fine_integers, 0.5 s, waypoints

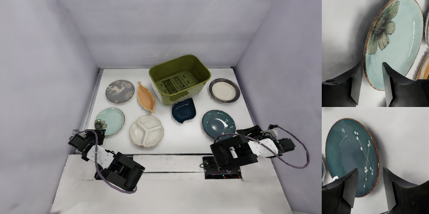R 148 -432 84, 78 -8 -62, -53 -62 -58, 43. L 175 406 33, 72 22 -65, 69 -26 67, 34. Camera -107 43 854, 49 0 -87, -1 -100 0
14779,-43177,8394,-23060,11581,-11579,4264,17497,40566,3254,19889,16650,10900,3350

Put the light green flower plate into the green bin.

14775,-43182,8395,-23060,11584,-11580,4259,18219,40882,2786,19876,16943,11074,2720
